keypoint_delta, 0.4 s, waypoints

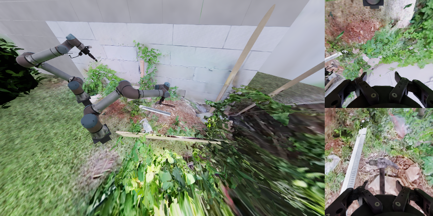R -14 930 1020, -24 97 -7, 40 17 90, 87. L -887 457 1354, 36 88 30, -65 1 76, 88. Camera 998, 0 71 70, 100 0 0

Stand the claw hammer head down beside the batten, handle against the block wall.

R499504500501500504497499496
